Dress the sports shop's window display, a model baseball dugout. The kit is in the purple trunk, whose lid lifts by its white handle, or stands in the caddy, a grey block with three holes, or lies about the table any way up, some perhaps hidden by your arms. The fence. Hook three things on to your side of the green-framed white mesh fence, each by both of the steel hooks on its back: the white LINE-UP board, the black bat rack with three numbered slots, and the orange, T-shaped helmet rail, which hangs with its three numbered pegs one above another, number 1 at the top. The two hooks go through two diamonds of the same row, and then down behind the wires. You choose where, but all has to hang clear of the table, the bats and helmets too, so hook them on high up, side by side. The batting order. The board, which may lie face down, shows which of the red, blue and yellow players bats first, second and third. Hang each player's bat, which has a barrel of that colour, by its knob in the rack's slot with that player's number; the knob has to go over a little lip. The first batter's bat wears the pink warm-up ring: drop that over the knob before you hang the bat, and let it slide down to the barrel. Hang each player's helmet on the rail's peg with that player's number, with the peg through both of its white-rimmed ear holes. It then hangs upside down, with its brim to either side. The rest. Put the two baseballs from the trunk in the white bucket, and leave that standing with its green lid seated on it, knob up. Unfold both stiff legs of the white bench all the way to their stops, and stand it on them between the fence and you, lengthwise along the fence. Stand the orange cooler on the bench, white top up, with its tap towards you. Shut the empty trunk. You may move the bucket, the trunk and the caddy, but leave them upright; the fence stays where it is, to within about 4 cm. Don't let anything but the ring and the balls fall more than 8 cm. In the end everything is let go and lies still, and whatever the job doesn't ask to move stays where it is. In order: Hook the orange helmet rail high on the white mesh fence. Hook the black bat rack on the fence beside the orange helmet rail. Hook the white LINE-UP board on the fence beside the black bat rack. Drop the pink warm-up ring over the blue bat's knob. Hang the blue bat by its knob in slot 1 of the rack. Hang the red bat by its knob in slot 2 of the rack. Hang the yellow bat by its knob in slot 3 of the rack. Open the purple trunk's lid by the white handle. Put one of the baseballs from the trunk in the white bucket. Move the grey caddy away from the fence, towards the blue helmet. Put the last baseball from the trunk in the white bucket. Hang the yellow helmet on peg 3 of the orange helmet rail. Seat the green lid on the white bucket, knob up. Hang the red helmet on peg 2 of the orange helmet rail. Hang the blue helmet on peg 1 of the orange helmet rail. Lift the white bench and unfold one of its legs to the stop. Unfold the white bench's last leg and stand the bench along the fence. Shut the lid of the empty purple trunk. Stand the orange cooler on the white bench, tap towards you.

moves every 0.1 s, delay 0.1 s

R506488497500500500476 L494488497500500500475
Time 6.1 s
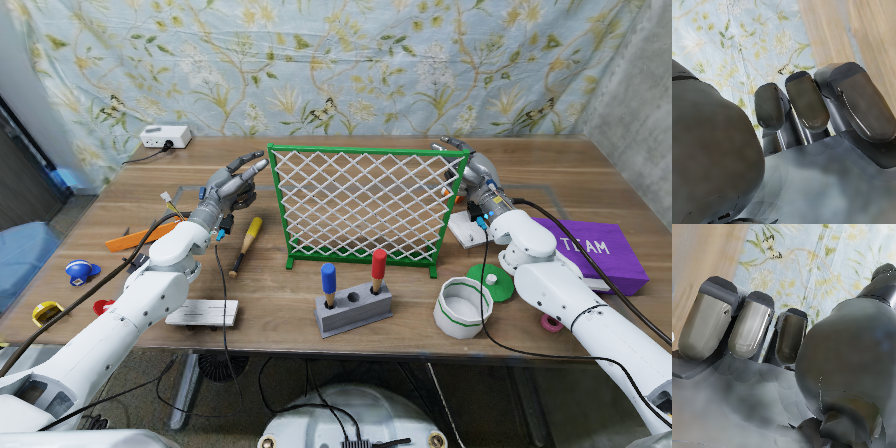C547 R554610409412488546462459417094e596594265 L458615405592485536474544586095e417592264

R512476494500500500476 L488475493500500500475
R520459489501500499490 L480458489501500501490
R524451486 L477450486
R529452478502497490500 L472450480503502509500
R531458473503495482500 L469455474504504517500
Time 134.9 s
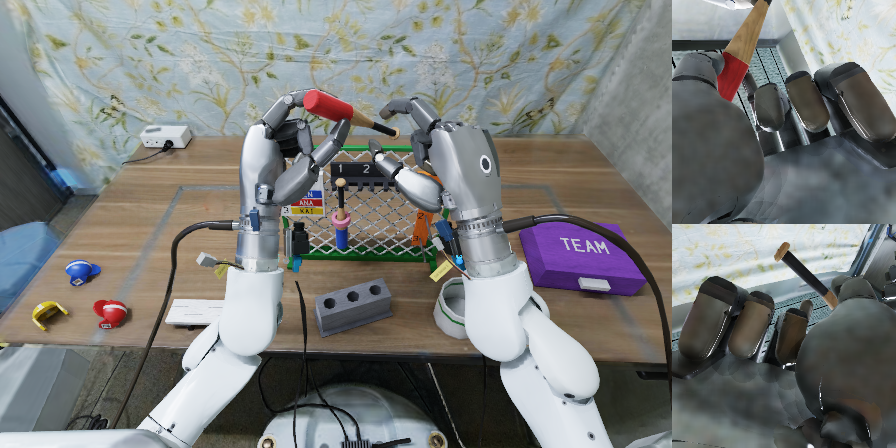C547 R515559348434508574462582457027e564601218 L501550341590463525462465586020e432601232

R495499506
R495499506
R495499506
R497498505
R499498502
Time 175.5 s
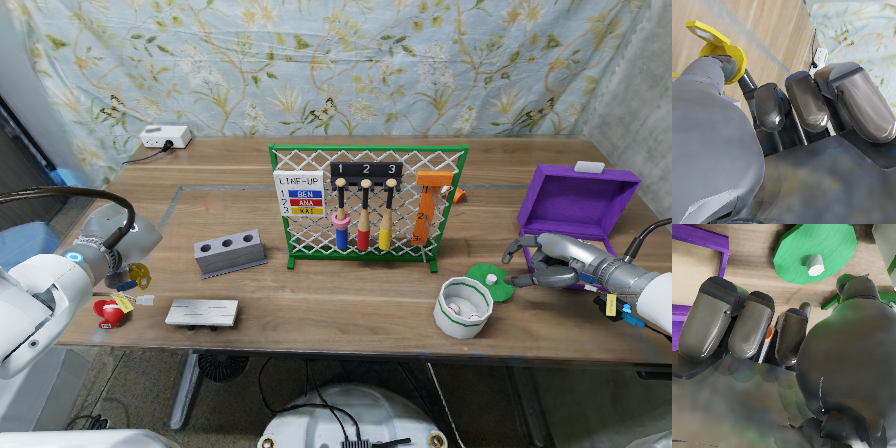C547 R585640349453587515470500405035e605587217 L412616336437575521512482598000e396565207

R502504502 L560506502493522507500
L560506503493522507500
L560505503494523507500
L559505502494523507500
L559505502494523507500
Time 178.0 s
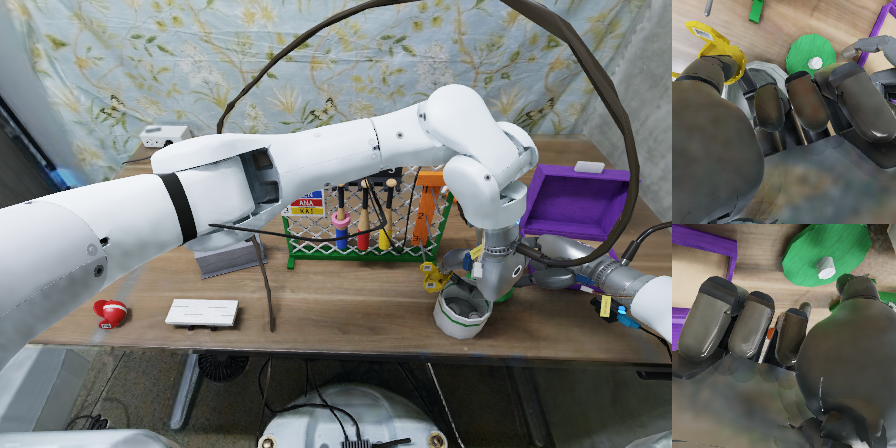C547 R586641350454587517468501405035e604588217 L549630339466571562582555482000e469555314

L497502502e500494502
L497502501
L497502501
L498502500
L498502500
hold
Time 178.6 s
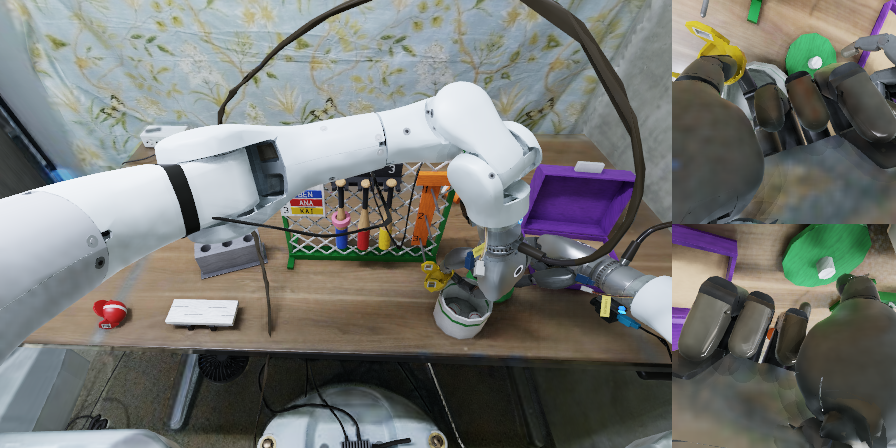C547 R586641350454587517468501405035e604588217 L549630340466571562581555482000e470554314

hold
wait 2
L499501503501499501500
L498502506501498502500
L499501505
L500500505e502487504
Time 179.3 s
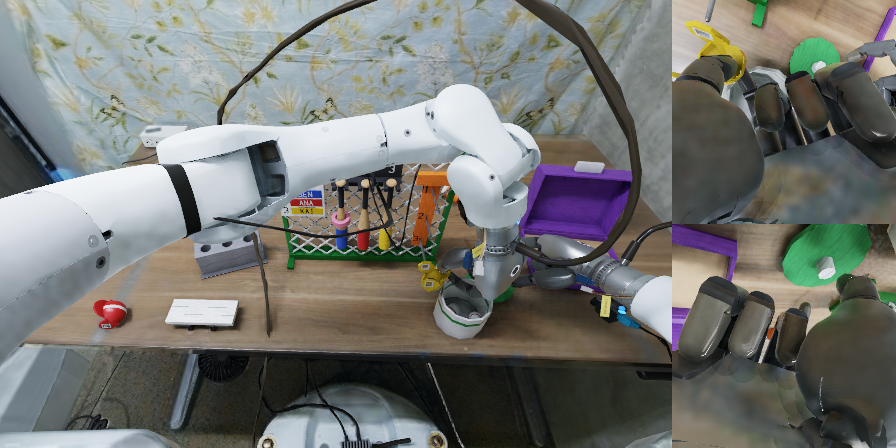C547 R586641350454587517468501405035e604588217 L548631342463569562580557484000e471553314

L501500506e502485505
L499500509
L499501510
L501501507
L501500506
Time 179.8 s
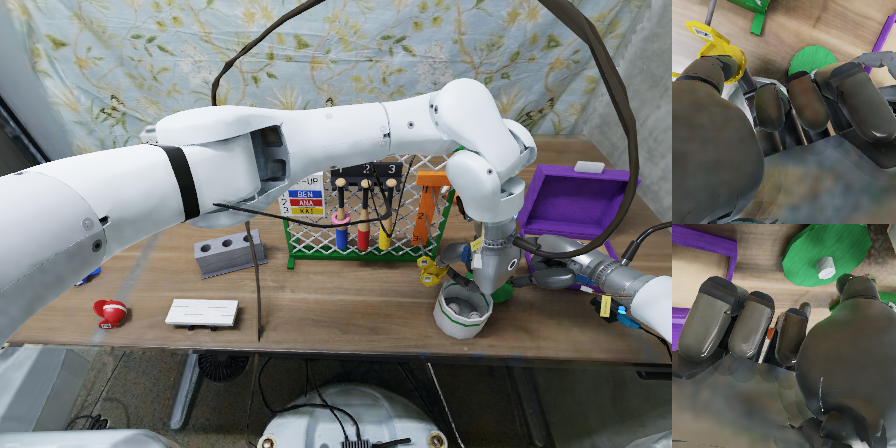C547 R586641350454587517468501405035e604588217 L548631345463570562581557484000e472548315

L501500506e503488503
L501500507e504486503
L499500509
L499501508
L501501507
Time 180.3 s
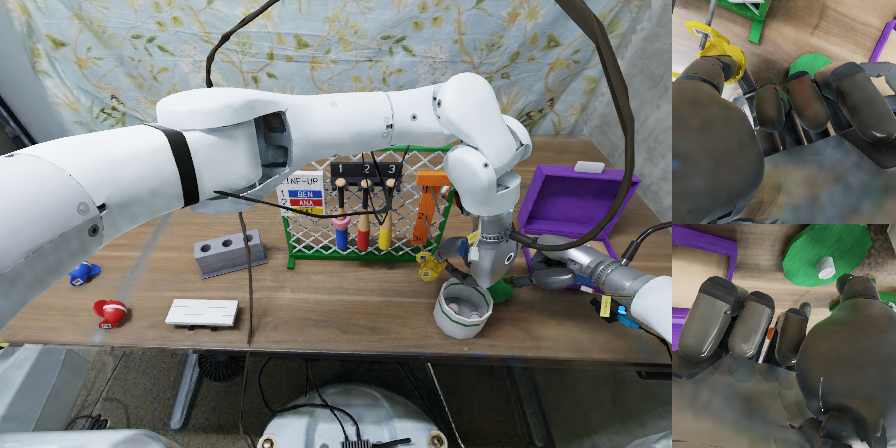C547 R586641350454587517468501405035e604588217 L548632348463570562581557484000e473545316

L501500506
L501500506
L501500507e505489501
L501500506e505488501
L499500509
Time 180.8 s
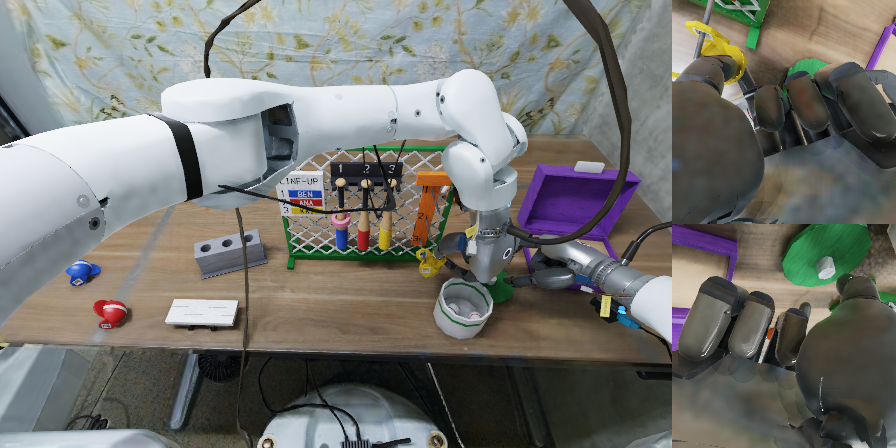C547 R586641350454587517468501405035e604588217 L548632351463570562581557484000e475543316

L500501508
L501501507
L501500506
L500500507
L500500506
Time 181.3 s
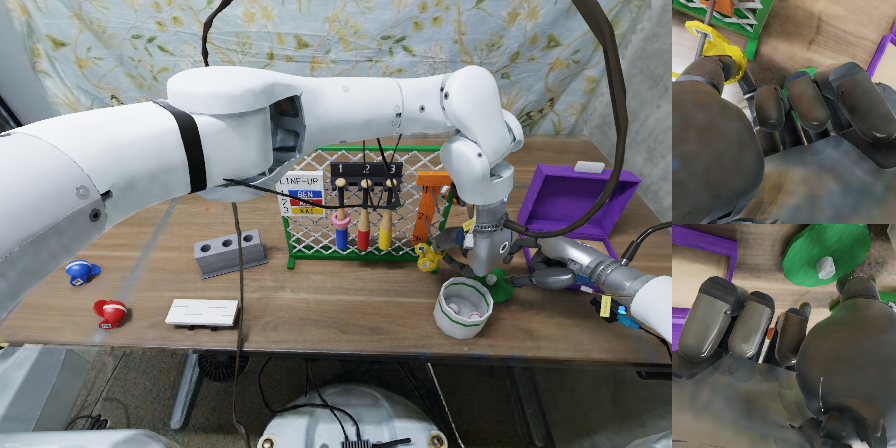C547 R586641350454587517468501405036e604588217 L548633354463570562581557484000e477541316

L500500506
L501501507
L501500507e507491498
L500501506e507492498
L499502508
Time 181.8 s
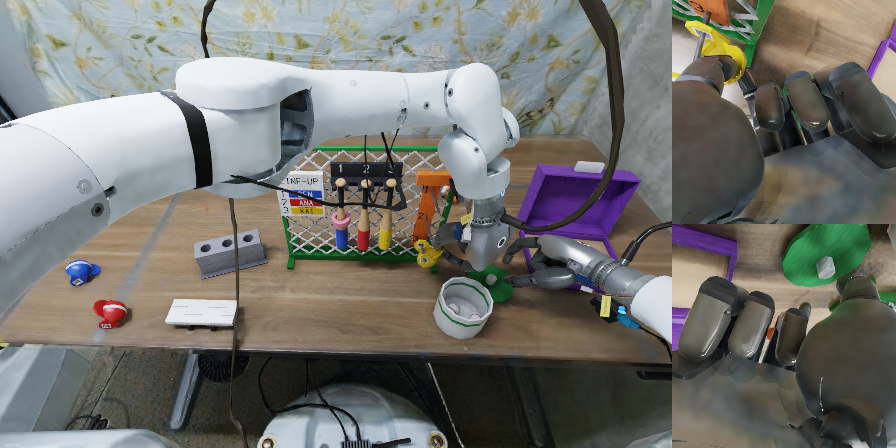C547 R586641350454587517468501405036e604588217 L549633357463570561581557484000e479539315

L499502507
L501501504
hold
hold
hold
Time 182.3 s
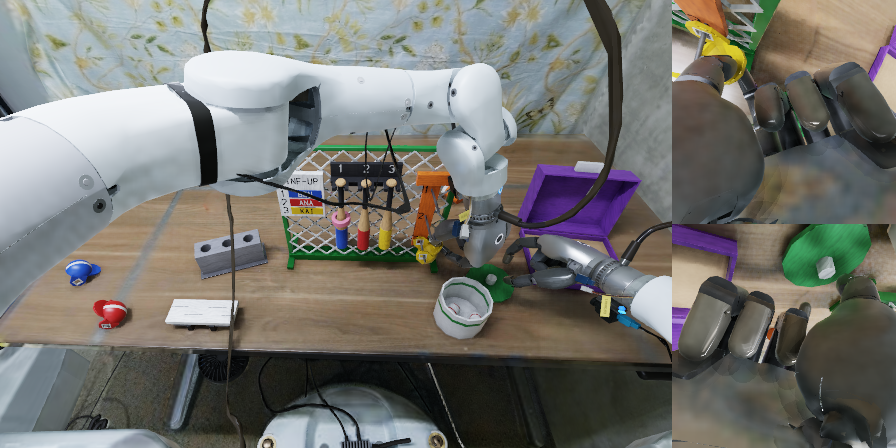C547 R586641350454587517468501405036e604588217 L549634359463569562581557484000e481538314

hold
L500500499500500500523
L500500499500500500523
L500500499500500500516
hold
hold
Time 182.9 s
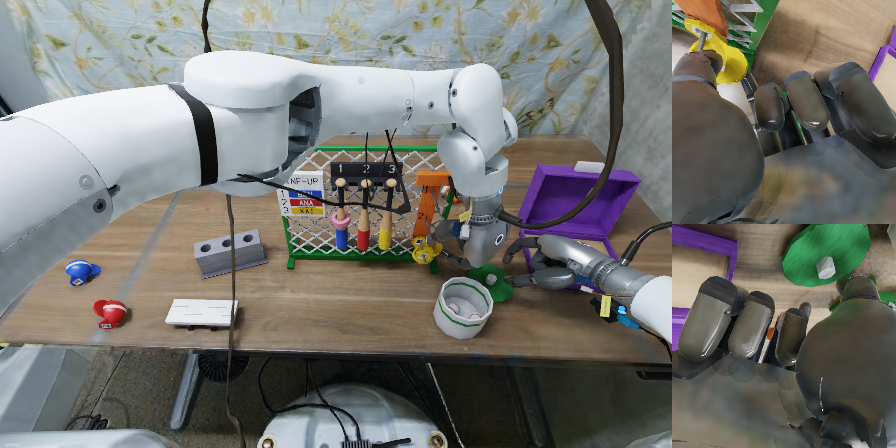C547 R586641350454587517468501405036e604588217 L549634359463569562580557484021e481538315

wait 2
L502496497
L504492493
L506483479
L507476468500499500500
R497506501 L494485456498496498500
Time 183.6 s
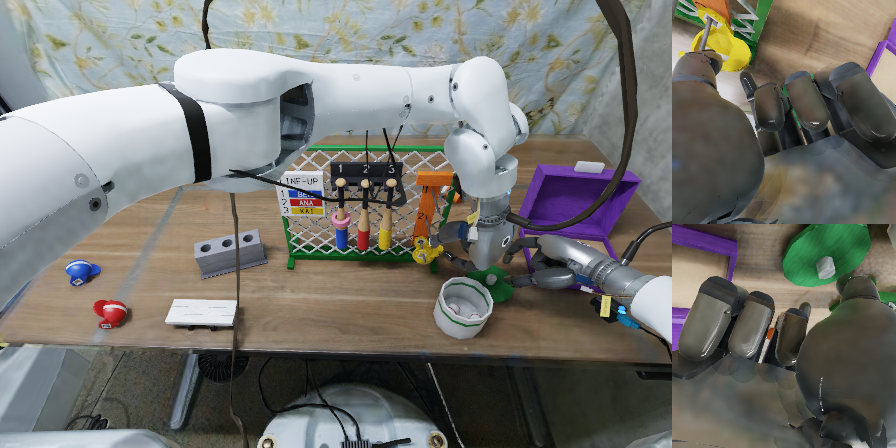C547 R586641350454587517468501405036e604588218 L549630353461569561580558485021e477538316

R495511501 L480497451497494498500
R491516502 L468505449497493499500
R490517503499500500500 L472504445497493498500
R490516503 L472504444496493497500
R492513503 L471504445496493498500
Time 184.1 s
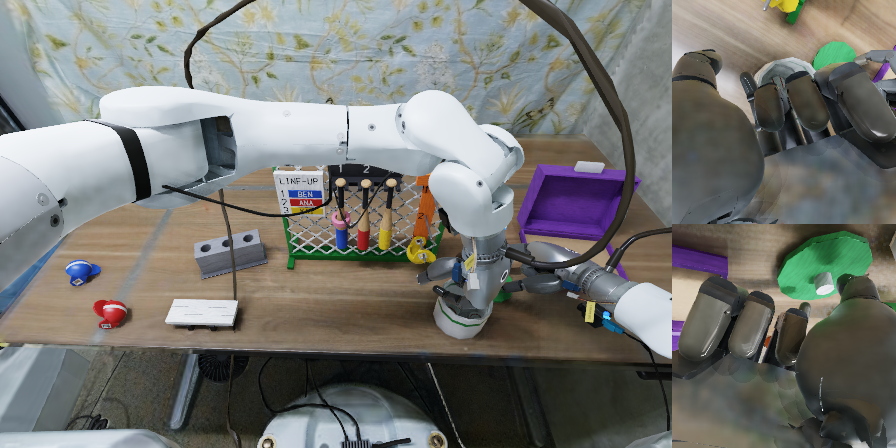C547 R583648351454587517467501405036e602589219 L538628330455572553583556494021e456547319

R494509502 L471504445496493498500
R495506502 L470505445496493498500e465511494
R497502501 L469505445496492498500e467507494
L467505446497492499500
L459505459501489499500
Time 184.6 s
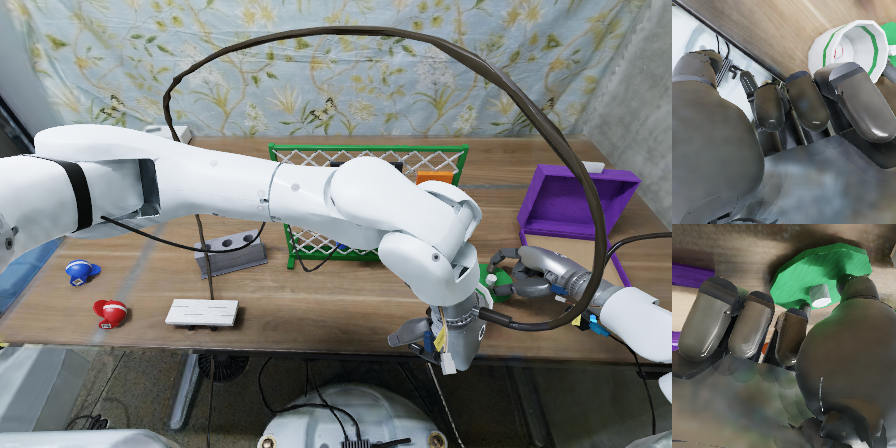C547 R581651352454587516467500405036e601591220 L523630305450576541585553504021e437554315

L451505469503485498500e454506483
L447504494506481498500e449495482
L446502513509481499500
L447502525512480500500
L448503524511480500500
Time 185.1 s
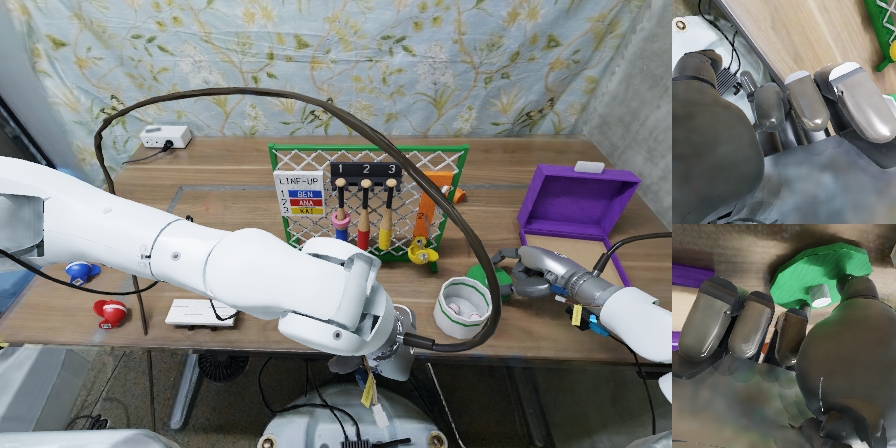C547 R581651352454587516467500405036e601591220 L499631303441573535580547536021e415556305

L449504523510479499500e460492470
L448504525511479499500e463491468
L447504524511480500500
L447505522510480501500
L445507518509480502500
